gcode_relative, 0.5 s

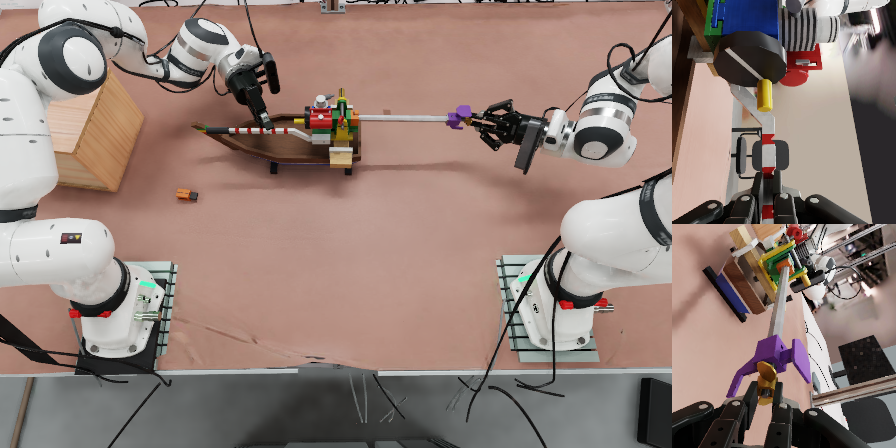R 410 -354 153, 44 87 -22, 49 -3 87, 18. L 378 165 178, -88 -47 2, 2 -1 100, 12. Camera -225 8 1027, 37 -1 -93, -2 -100 0

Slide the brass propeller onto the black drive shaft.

T1 G91 G1 X-0.4 Y0.8 Z-0.2 A0.0 B0.1 C0.0 S0.3
T2 G91 G1 X0.0 Y0.0 Z0.0 A0.0 B0.0 C0.0 S0.0
